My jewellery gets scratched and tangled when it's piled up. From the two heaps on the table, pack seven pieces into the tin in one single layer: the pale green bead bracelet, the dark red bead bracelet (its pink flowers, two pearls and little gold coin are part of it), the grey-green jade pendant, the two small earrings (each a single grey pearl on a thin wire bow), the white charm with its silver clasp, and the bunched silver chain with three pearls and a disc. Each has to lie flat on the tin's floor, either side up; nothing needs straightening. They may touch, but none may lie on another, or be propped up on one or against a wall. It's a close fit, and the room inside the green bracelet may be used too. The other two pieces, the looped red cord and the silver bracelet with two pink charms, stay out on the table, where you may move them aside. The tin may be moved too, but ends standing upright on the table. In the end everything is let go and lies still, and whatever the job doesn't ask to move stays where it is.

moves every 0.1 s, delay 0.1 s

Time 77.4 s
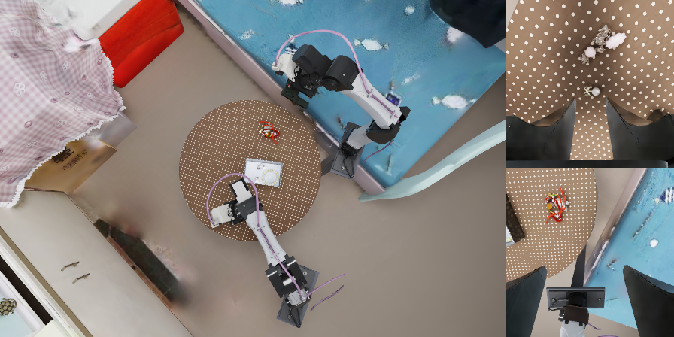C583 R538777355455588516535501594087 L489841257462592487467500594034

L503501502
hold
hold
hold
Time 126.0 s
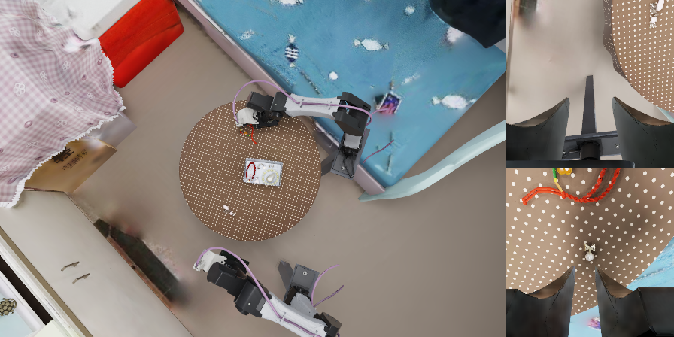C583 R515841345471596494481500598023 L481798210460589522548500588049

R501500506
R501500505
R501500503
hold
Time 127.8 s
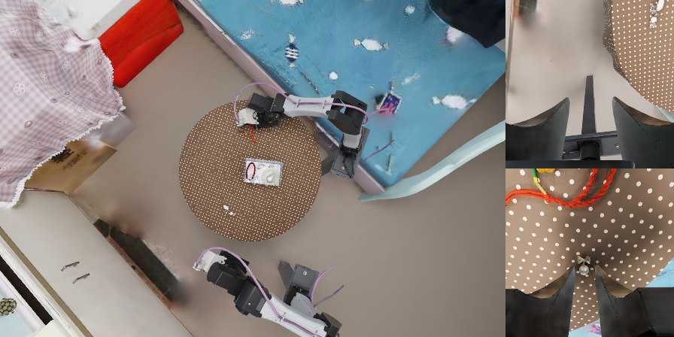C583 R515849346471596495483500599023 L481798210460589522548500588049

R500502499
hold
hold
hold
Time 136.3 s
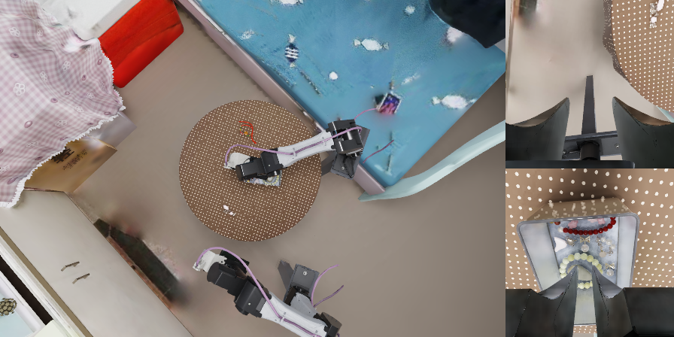C583 R506836295469595505518501598018 L481798210460589522548500588049

R523432501502470529524
R539447503502463532517
R541469505503468524515
R531482504503475517506
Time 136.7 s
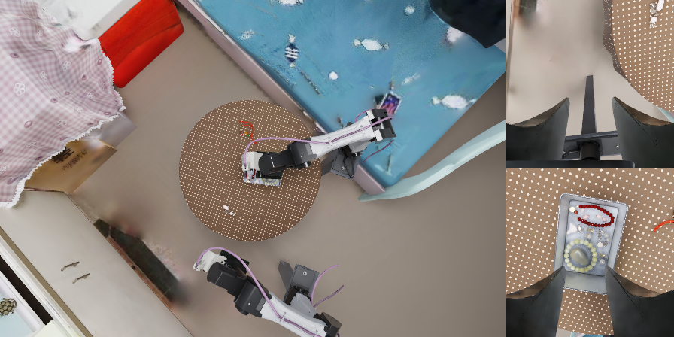C583 R513817295442581492491504599045 L481798210460589522548500588049

R515491501502484509500
R508496500502491504500
R501493500500496503500
R500491501499498503500
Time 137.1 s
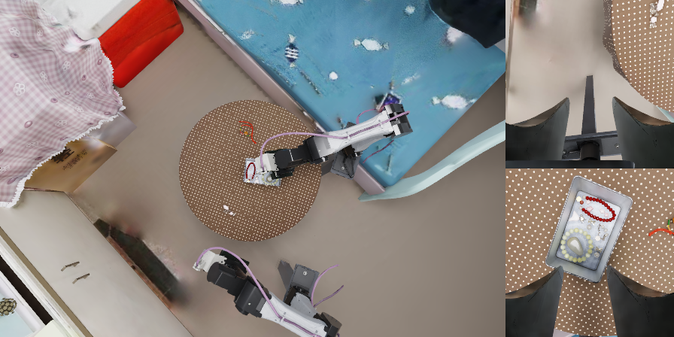C583 R519816295438576484474499597049 L481798210460589522548500588049

R499490501499499503500
R499490501499500503500
R499491501499500503500
R499492501499501503500
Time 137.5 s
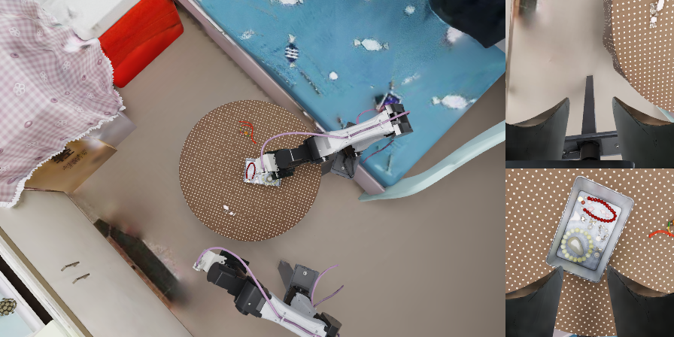C583 R519815295437576483472499596049 L481798210460589522548500588049

R499495501
R499498501
hold
hold
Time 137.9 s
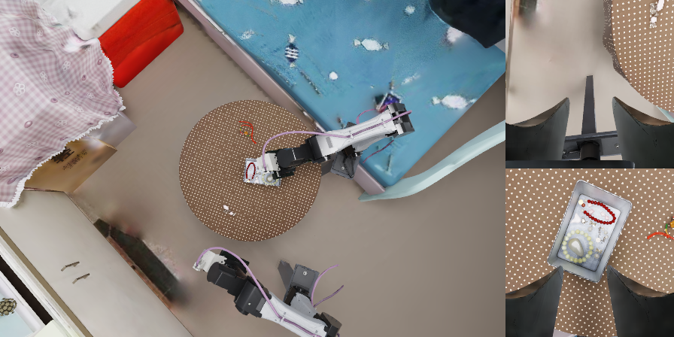C583 R519814295436575482472499596049 L481798210460589522548500588049

hold
hold
hold
hold
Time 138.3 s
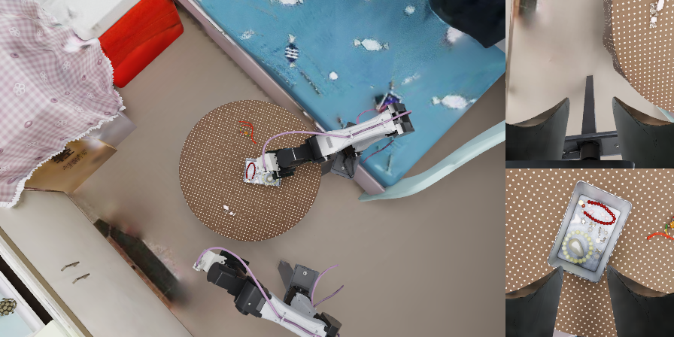C583 R519814295436574482472499596049 L481798210460589522548500588049

hold
hold
hold
hold
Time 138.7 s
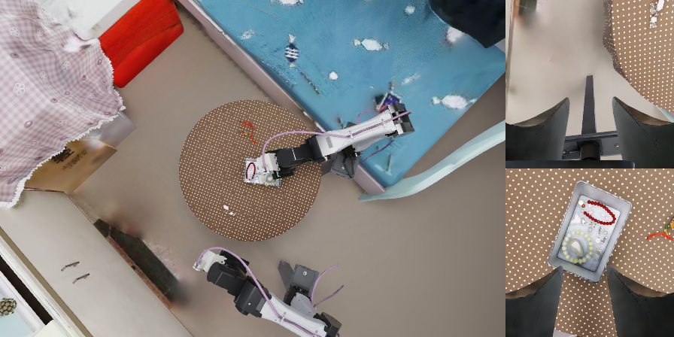C583 R519814295436574482472499596049 L481798210460589522548500588049

hold
hold
hold
hold
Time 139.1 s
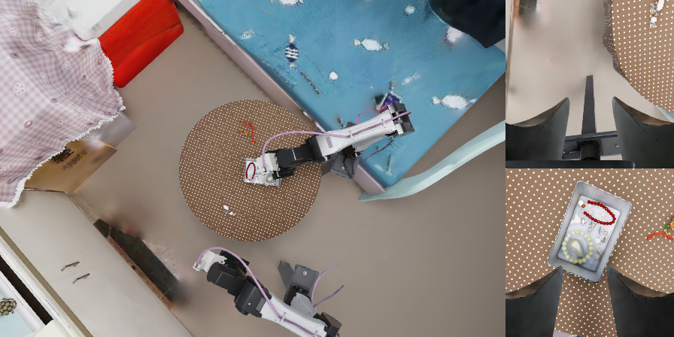C583 R519814295436574482472499596049 L481798210460589522548500588049

done
